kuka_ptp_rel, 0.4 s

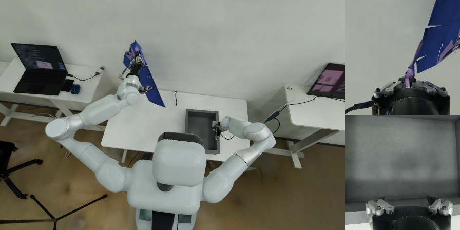R joints 41 48 -124 80 46 -5 -28, 506 -332 46, 14 15 -98, 99 -1 14, 91. L joints -51 -31 68 -113 54 27 52, 674 233 681, 100 4 2, -2 79 -62, 10. Camera -128 -29 1466, 47 3 -88, 11 -99 2

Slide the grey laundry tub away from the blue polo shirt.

R: PTP_REL {A1 -0.80, A2 -3.48, A3 0.15, A4 -4.40, A5 -4.32, A6 3.95, A7 -3.00}
L: GRIP(0.0)
